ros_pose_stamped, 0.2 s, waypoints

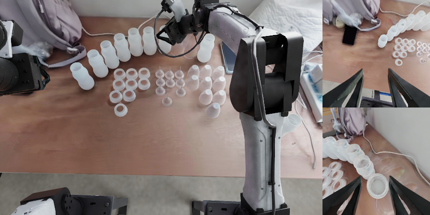R 581 2 99, 37 74 -56, 88 -48 -4, 58. L 272 289 229, 49 11 -86, 21 -98 0, 52. Camera 50 -10 564, 43 2 -90, 4 -100 -1
right_pose: {position: {x: 0.5810, y: 0.0016, z: 0.0988}, orientation: {x: -0.763, y: -0.445, z: -0.394, w: 0.255}}
right_gripper: {position: 0.0584}
left_pose: {position: {x: 0.2723, y: 0.2885, z: 0.2289}, orientation: {x: -0.960, y: -0.102, z: -0.259, w: 0.029}}
left_gripper: {position: 0.0523}

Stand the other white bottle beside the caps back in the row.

right_pose: {position: {x: 0.5835, y: -0.0069, z: 0.1524}, orientation: {x: -0.763, y: -0.435, z: -0.415, w: 0.236}}
right_gripper: {position: 0.0587}
left_pose: {position: {x: 0.2724, y: 0.2885, z: 0.2288}, orientation: {x: -0.960, y: -0.101, z: -0.259, w: 0.029}}
left_gripper: {position: 0.0529}
